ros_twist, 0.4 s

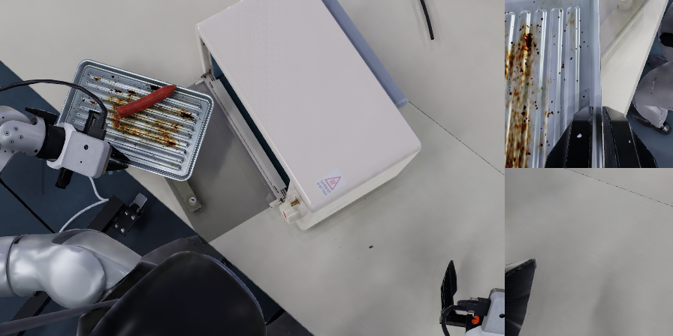R 345 -223 77, 77 53 -36, 58 -82 3, 82. L 108 261 83, 45 -54 -71, -88 -40 -26, 5. Camera 69 -39 919, 19 18 -97, 69 -73 0

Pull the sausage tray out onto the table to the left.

right_twist: {linear: {x: 0.000, y: 0.000, z: 0.000}, angular: {x: 0.00, y: 0.00, z: 0.00}}
right_gripper: {position: 0.082}
left_twist: {linear: {x: 0.058, y: 0.116, z: -0.002}, angular: {x: 0.01, y: 0.02, z: 0.44}}
left_gripper: {position: 0.000}
